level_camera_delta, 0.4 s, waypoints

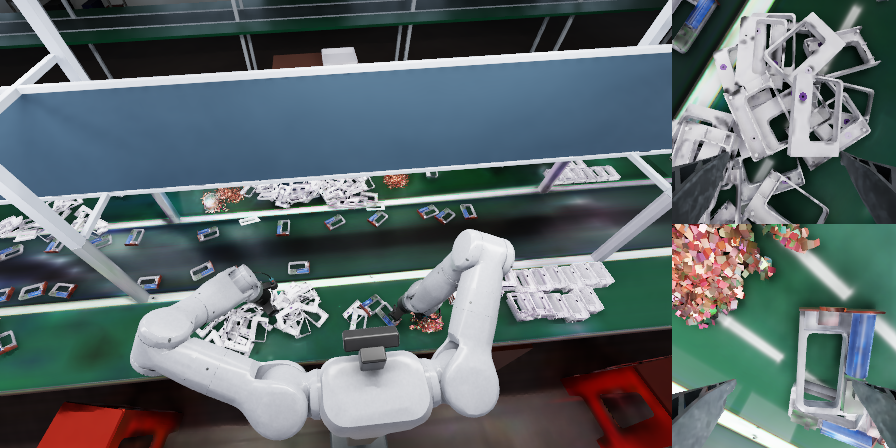R 219 1157 492, -21 94 26, -70 4 -71, 82. L -271 1089 478, 22 96 15, 57 0 -82, 82. Camera 1224, -2 78 62, 100 2 0

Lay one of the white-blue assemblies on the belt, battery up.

R477496472493504502501 L500500500500500500501
